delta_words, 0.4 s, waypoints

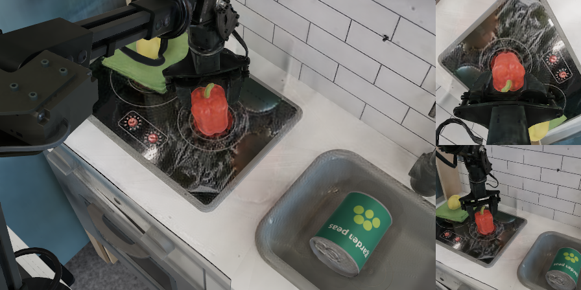R -13 528 398, 0 100 3, -98 1 -20, 42. Camera 578, 0 85 52, 100 0 0

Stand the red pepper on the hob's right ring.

R right 2 down 2 near 1 tipaway 0 open 9
